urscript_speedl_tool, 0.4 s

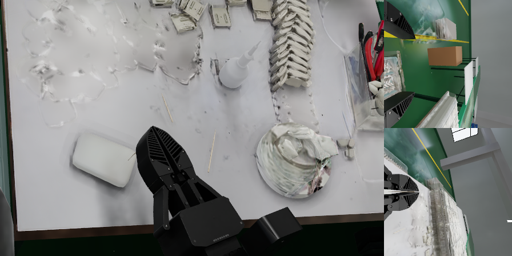R 216 741 344, -47 7 88, 86 23 45, 1. L -315 661 435, 4 26 96, 100 -1 -4, 94. Camera 846, 31 85 42, 94 -34 0

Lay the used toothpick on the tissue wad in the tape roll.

speedl(in_tool([0.148, 0.081, -0.039, 0.22, -0.57, -0.33]), a=5) # right
rq_move(255) # right
speedl(in_tool([0.000, 0.000, 0.000, 0.00, 0.00, 0.00]), a=5) # left
rq_move(0) # left
